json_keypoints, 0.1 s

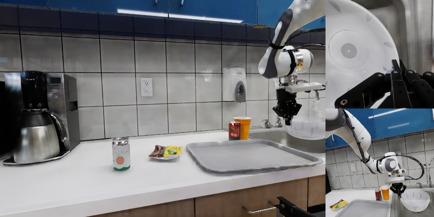R 525 -316 104, -2 -11 -99, 13 99 -11, 5. Camera -71 427 234, 97 -22 -6, -22 -97 -3
{"arm": {"points": [526.8, -303.2, 223.4, 523.3, -328.3, 105.5, 526.6, -303.8, 102.8]}}

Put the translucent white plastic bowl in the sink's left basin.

{"arm": {"points": [551.9, -337.4, 181.4, 546.5, -357.6, 62.8, 548.8, -337.4, 61.0]}}
